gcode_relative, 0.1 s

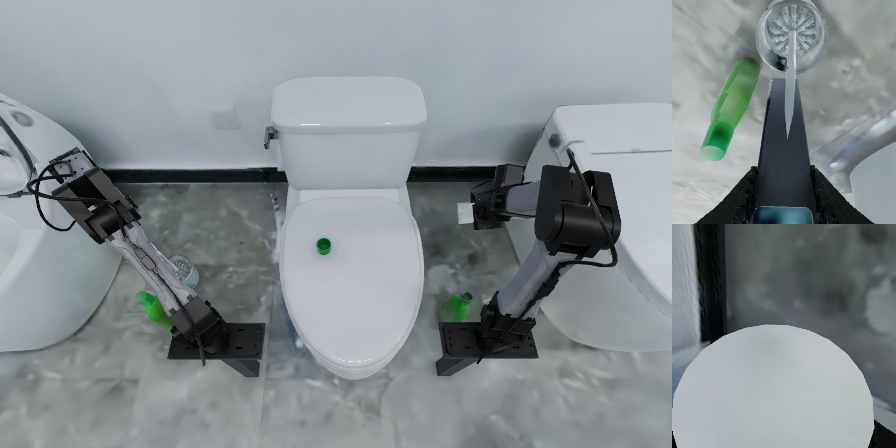R 367 -371 372, 49 -3 -87, -87 -8 -48, 55. L 321 622 352, -17 -16 -97, 67 -74 0, 26. Camera -195 38 1228, 52 0 -85, 0 -100 0

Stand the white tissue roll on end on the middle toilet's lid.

T1 G91 G1 X-4.2 Y9.8 Z14.2 A-3.0 B-2.4 C3.9 S14.9
T2 G91 G1 X0.0 Y0.0 Z0.0 A0.0 B0.0 C0.0 S0.0
